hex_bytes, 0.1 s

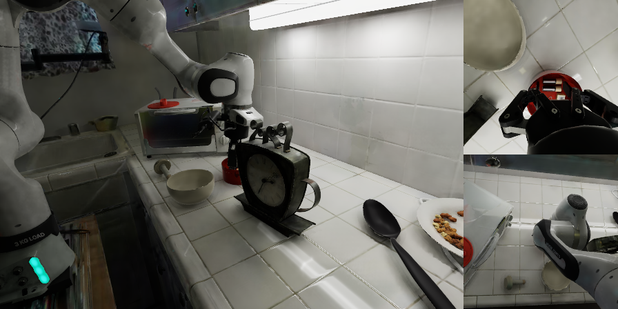R -23 357 770, -14 99 1, 13 1 99, 62. Camera 381, -3 37 93, 100 8 0

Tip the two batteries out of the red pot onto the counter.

8008008008008008004BE
